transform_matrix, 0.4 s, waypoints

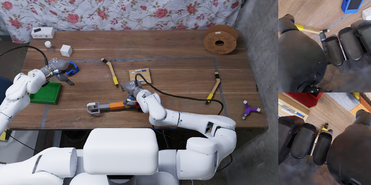R 459 42 105, 1 15 -99, -100 -7 -2, 63, tips -61 -127 237, -61 -204 237, -23 -145 131, -4 -146 130, 13 -153 123. L 506 319 216, -2 -14 -99, 100 8 -3, 65, tips -68 136 220, -70 214 218, -29 158 121, -10 158 117, 5 162 110. Camera -166 -42 1252, 50 1 -87, 1 -100 0
right matrix: 0.076 -0.997 0.007 0.459 -0.987 -0.074 0.145 0.042 -0.144 -0.018 -0.989 0.105; gripper: 0.063; thumb: -0.061 -0.127 0.237; index: -0.061 -0.204 0.237; middle: -0.023 -0.145 0.131; ring: -0.004 -0.146 0.130; little: 0.013 -0.153 0.123
left matrix: -0.079 0.997 -0.017 0.506 0.988 0.076 -0.137 0.319 -0.135 -0.028 -0.990 0.216; gripper: 0.065; thumb: -0.068 0.136 0.220; index: -0.070 0.214 0.218; middle: -0.029 0.158 0.121; ring: -0.010 0.158 0.117; little: 0.005 0.162 0.110

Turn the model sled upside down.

right matrix: 0.156 -0.988 0.010 0.437 -0.988 -0.156 -0.019 0.067 0.020 -0.007 -1.000 0.096; gripper: 0.062
left matrix: -0.027 1.000 0.001 0.494 1.000 0.027 -0.006 0.327 -0.006 0.001 -1.000 0.226; gripper: 0.060; thumb: -0.067 0.139 0.220; index: -0.069 0.211 0.219
